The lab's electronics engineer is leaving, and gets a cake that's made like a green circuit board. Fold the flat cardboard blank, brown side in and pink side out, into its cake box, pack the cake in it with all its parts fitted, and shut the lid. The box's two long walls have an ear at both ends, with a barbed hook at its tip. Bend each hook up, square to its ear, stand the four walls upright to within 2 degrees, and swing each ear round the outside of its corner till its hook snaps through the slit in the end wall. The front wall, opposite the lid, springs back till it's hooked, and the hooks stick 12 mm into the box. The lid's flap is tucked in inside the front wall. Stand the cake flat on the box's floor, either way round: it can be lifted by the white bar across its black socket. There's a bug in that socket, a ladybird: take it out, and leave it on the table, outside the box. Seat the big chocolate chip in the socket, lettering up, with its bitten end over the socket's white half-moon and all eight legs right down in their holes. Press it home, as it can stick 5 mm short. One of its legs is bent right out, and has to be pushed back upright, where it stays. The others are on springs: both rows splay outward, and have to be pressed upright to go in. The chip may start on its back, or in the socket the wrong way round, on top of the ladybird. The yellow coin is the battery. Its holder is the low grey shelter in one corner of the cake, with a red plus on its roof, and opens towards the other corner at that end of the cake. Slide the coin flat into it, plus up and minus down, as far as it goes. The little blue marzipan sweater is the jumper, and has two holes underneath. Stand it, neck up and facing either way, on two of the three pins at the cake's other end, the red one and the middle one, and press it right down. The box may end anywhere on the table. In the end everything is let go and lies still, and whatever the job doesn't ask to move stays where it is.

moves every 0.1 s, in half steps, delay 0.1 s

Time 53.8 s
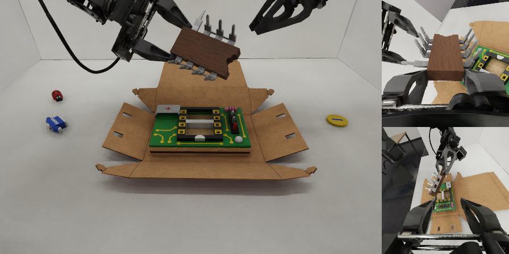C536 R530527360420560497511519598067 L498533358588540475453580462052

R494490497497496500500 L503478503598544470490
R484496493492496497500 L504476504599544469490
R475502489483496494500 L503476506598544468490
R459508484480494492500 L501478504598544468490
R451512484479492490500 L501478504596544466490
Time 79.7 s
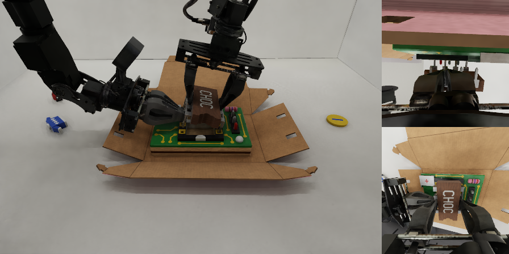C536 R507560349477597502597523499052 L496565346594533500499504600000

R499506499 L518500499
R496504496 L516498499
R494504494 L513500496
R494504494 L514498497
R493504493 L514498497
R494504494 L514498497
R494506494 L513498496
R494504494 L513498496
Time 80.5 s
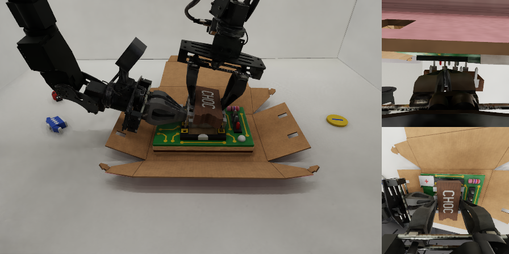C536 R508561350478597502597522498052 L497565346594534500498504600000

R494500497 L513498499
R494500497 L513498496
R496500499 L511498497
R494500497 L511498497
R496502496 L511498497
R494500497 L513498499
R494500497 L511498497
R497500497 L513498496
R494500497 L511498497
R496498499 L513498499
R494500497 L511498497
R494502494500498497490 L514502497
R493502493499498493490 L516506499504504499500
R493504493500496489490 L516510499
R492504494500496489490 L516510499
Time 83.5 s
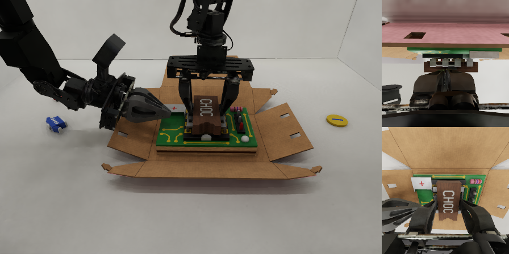C536 R507565349497600501600503498052 L487563346594534499501501600000

R494508500 L493492499
R494512500 L499494499
R493512501 L499494499
R493516501500498497490 L499496499
R494522500 L500496500
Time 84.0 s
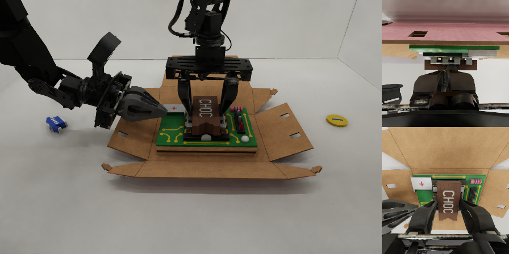C536 R507566349498600502600502498052 L486563346594534499501501600000

R494522500 L500496500
R494522500 L499496499
R496520499 L499496499
R496520496 L500496500
R496520496 L500496500
R497520497 L500496500
R496520496 L500496500
R496520499 L500496500
R497520497 L500496500
R497520497 L500496500
R497520497 L500496500
R497520497 L500496500
R496520499 L500496500
R496520499
R497520497
R496520496
R497520497
R497520497
R497520497
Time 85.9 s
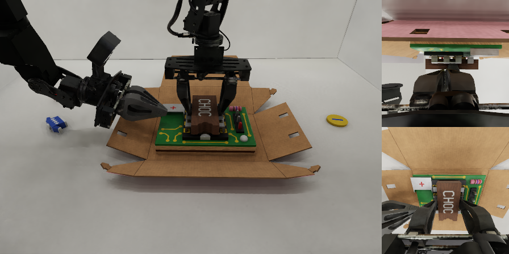C536 R507566350498600502600502498052 L486563346594533499501502600000

R497520497
R496522496500498494508 L496496499496498499500
R497522494499498493500 L494490497
R499506499500498494516 L486478500
R500500500500500500516 L500500500
R500500500500500500511 L500500500
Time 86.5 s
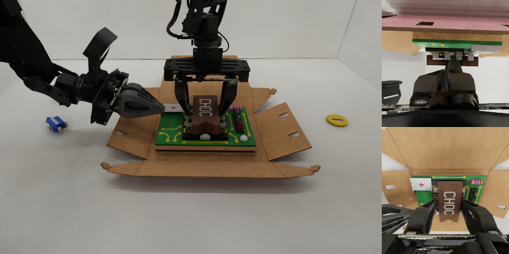C536 R506566350500600502600500498062 L485560346595533499499503600000

R503502500500500500505 L503504497
hold
hold
R499478501 L497492497500502500540
R499458504501500501500 L492484497500500500540
R499418507 L482470499500500500540
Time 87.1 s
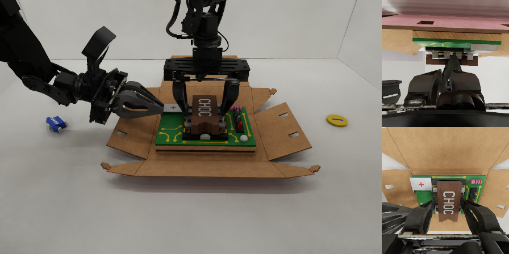C536 R507565349500600501600500498066 L485560346595533499500504600029

R503388511 L475460500500498500538
R541404513503502503500 L470454504500500500525
R581434513500506500500 L470450501500500500512
R622472520499510499500 L477450508492496497500
R640492524500512500500 L487448516486494494500
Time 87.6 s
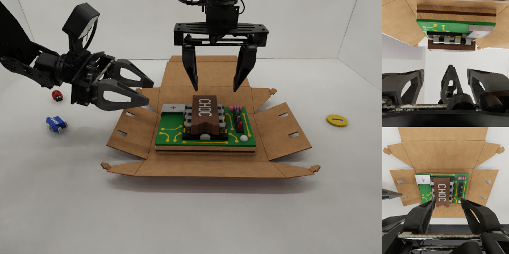C536 R517550351500600500600500496066 L479549346595532500498506600067

R647504523500512500500 L503454517451486487500
R646506521500512500500 L516458518421478480500
R644506520500510500500 L524456527405476476500
R646506518500510500500 L530454530402480473500
R646510518499510499500 L535452533402486473500
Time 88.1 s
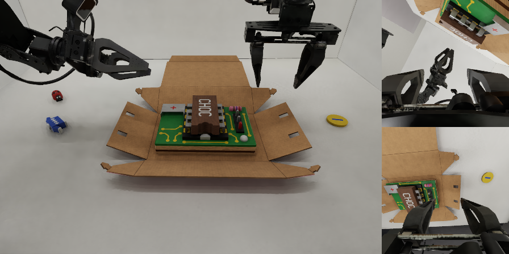C536 R549552356500600500599500489066 L482539349598519499488564576067

R646516516496512499500 L535452533404488474500
R640522521499512499500 L535450533405492473500
R634532521499510499500 L535452533405496473500
R609558513499506499500 L535452533402504473500
R586582504 L535452533404508474500
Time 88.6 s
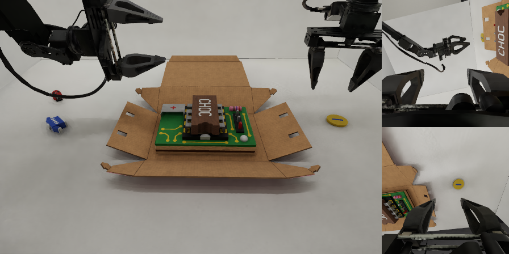C536 R578558360500600498598500482066 L488528355600498498502600503067

R555578501 L535450530405512473500
R537564497 L535450530405516473500
R521536496 L534450531411520476500
R511516494 L533452530415522477500
R506500497 L527464524436518482500
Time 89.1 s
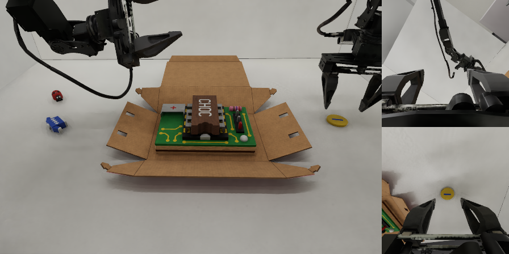C536 R585570361500600499598500482066 L495518360597478495513571431067

R503492503500498500500 L520472520458514486500
R503494503 L511482514480508492500
R503494506 L508492508494504497500
R504494504 L503498506
R504494504 L503502503501498499500
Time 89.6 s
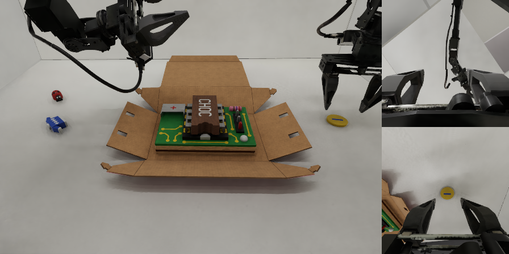C536 R585570361500600498598500482066 L497515362596472494511555418067

R503494506 L501500504
R503494506 L501502504
R503494506 L503498503
R504494507 L503500503
R504494504 L503500503
R503494506 L503502503
R504494504 L503500503
R503494506 L503500503
R504494504 L503500503
R504494504 L503500503
R504494504 L503500503
R504494504
R504496504 L504502501
R504494504 L503500503
R503494506
R504494504
R503506508
R501514513503502500500
R500532503
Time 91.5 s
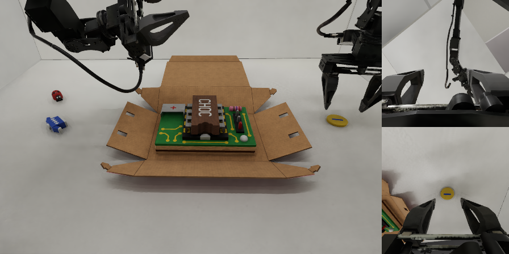C536 R585570361500600499598500482066 L497515362596471495512555418067

R499538496
R499540490497500500500
R497534486
R497528486
R499524487
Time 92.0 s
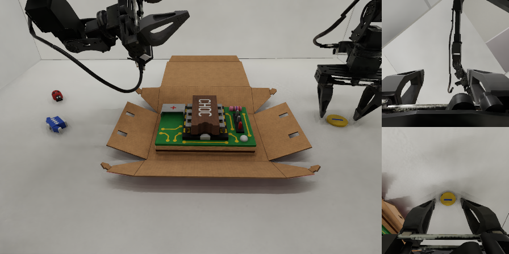C536 R585576362500600499598500482066 L497515362596471495512556418067

R499524490
R499518490
R499514493
R500514492
R500512492497500500490
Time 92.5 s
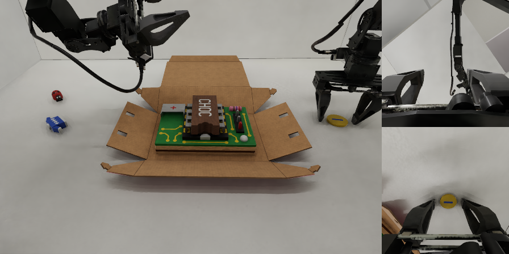C536 R585580362500600499598500482066 L497515362596471495512556418067

R500508492497500500490
R501506496499500499482
R500502497500500500487
R500502497500500500482
R499502496500500500488
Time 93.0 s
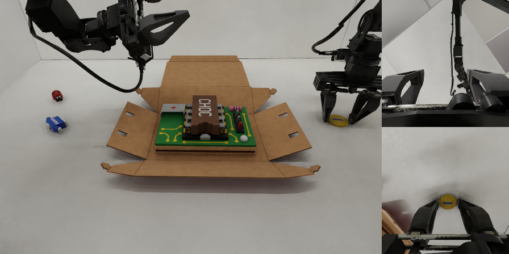C536 R585580362500600500598500482043 L497515362596471495512556418067

R500502494499500499491
R499502496497500500492
R499502496497500500492
R499502496
R499502496
R499502496
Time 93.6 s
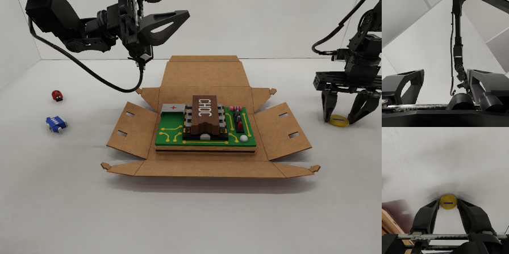C536 R585580362500600499598500482043 L497515362596471495512556418067

hold
hold
hold
hold
R500502497500498500481
hold
hold
R500502497
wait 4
R497480497
R496458496
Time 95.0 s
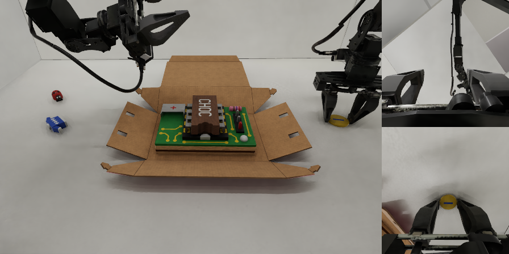C536 R585580361500600499598500482043 L497515362596471495512556418067

R496412504503502500490
R496374516
R473362513504496507490
R456364513504492516490
R417382510504480533490
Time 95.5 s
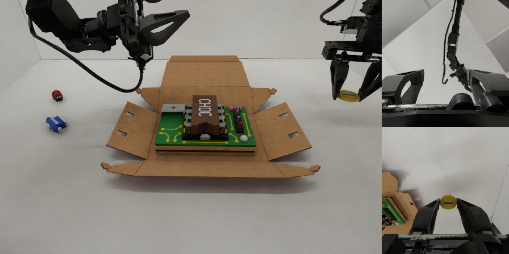C536 R583560361498600499599502483043 L497515362596471495512556418067

R385398510504472549490
R366408510508468559490
R359412508511468562490
R353412508518468564490
R353410508521470566490
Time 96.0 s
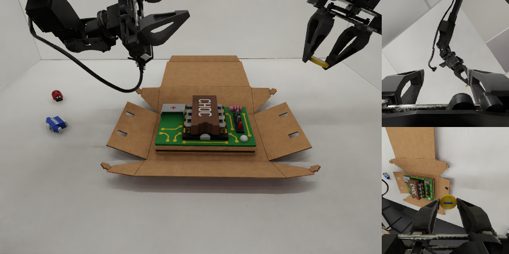C536 R556540361458591497590542510043 L497515362596471495512556418067

R354410504524472566490
R356414500527474566490
R353418500530476566490
R353424497530480569490
R360426499532486566490
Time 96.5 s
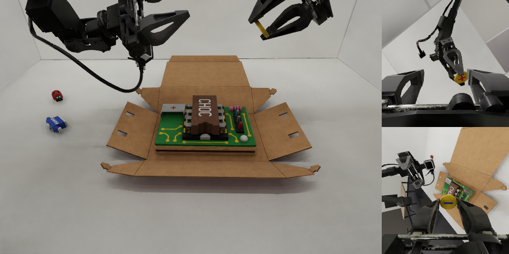C536 R525524362420561501556573539043 L497515362596471495512556418067

R370430503532490561490
R400442504527496547490
R425458501518498535490
R462474501508500520490
R482486501503500511490
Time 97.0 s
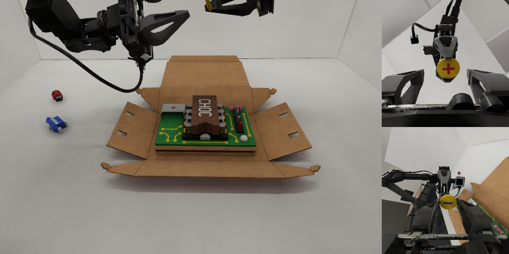C536 R505514362406533505530577556043 L497515362596471495512556418067

R494490500500500506490
R499490501
R499492499
R499492499
R499492501
R500492500
R499492499
R499492501
R500494500
R499492501
R499492501
R499492501
R500492500
R500492500
R499492501
R500494500 L510496499501502501500
R500498500 L520492497503502500500
L534492497
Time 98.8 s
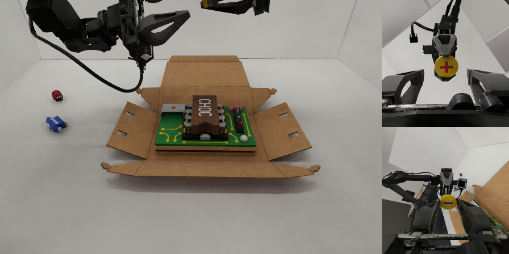C536 R505513362405532505529577556043 L498515362596472494512556418067

L540488497
R500496500 L531488497
R501496501 L524488499
R501496501 L520486500
L518486501
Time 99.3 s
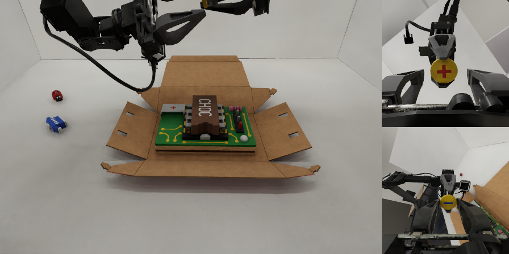C536 R505513362405531504528578556043 L505514361596472494511556418067

L516484501
L513486501
L513486501
R500496503 L508486500503500500490
L506488500503500500490
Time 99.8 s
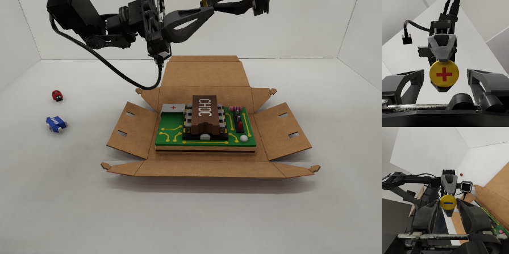C536 R505513362405530504527578556043 L508513361596472494511556418063

L501490499501500499493
L500490500
L500490500
L500490500
L500490500
L499496499500500500488
